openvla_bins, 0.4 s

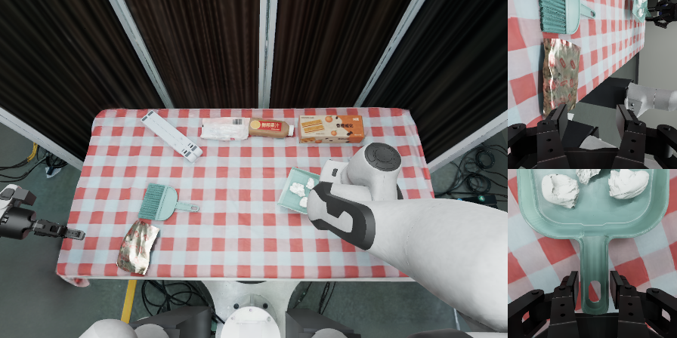R 253 100 832, 2 38 92, 39 -85 34, 31. L -473 176 736, 88 31 37, 45 -27 -85, 48. Camera 886, -1 -39 -92

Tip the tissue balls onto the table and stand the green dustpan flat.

196 122 127 129 133 144 1 159 102 106 166 125 187 145
